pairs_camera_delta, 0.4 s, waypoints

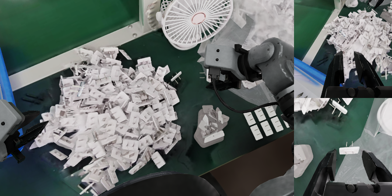R 149 -51 757, -52 16 84, 13 -95 27, 46. L -207 41 624, 56 -39 74, 71 68 -18, 21. Camera 737, 0 -25 -97

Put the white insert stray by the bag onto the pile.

R: position x=-1 y=+0 z=+0 rotation rx=-0.1 ry=-0.4 rz=+0.1 grip=-15 | L: position x=+0 y=+0 z=+0 rotation rx=+0.0 ry=+0.1 rz=+0.0 grip=-1
